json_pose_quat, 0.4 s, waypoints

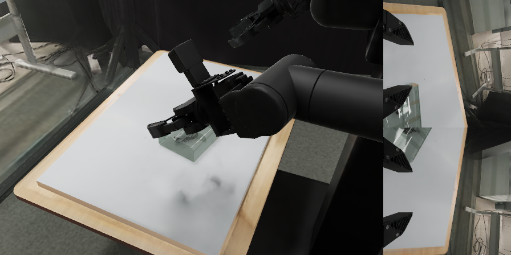R 256 -212 195, 72 26 -64, 29 -95 -5, 70. L 263 210 195, 73 -27 -63, -34 -94 2, 72. Camera -37 730 700, 31 -68 -66, -91 -41 0
{"right": {"position": [0.256, -0.212, 0.195], "rotation": [0.085, -0.897, -0.125, -0.415], "gripper": 0.070}, "left": {"position": [0.263, 0.210, 0.195], "rotation": [0.082, 0.890, -0.150, 0.423], "gripper": 0.072}}

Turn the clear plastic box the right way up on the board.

{"right": {"position": [0.260, -0.204, 0.180], "rotation": [0.145, -0.891, -0.227, -0.365], "gripper": 0.002}, "left": {"position": [0.278, 0.207, 0.177], "rotation": [0.129, 0.867, -0.290, 0.385], "gripper": 0.007}}
